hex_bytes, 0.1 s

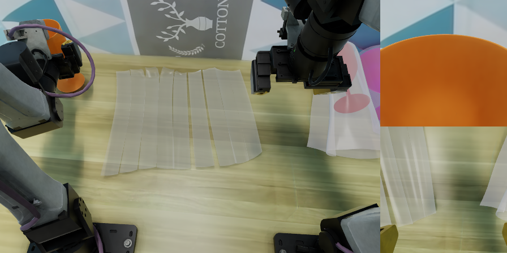R 171 379 329, 2 97 24, 100 -1 -3, 94. L -345 418 509, -19 13 97, 98 0 19, 77. Camera 551, -3 83 55, 100 3 0

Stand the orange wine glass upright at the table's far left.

80080080080080080001280C8008027E7801807014
